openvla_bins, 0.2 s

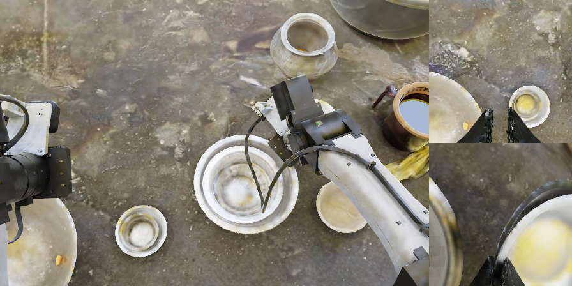R 168 -12 776, 10 -3 99, 74 -66 -10, 8. L -241 37 564, 0 -4 100, 100 -4 0, 14. Camera 825, 0 -42 -91

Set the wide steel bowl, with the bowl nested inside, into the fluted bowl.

112 137 116 132 124 119 0 128 128 128 128 128 128 36
